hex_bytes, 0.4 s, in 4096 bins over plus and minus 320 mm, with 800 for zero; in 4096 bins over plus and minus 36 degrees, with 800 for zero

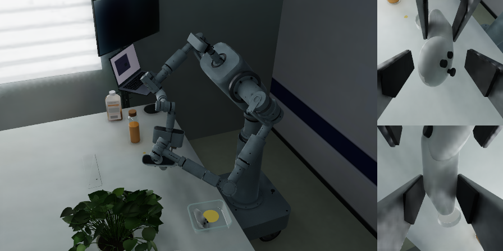R -125 1220 1478, -15 99 -8, -99 -14 9, 42. L -132 1213 1416, 5 73 68, 100 0 -7, 76. Base. Head 0 60. Camera 1373, 0 56 83, 100 0 0

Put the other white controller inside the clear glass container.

8008008008017FD7F4FFF8027FD817800800800988800800800800800
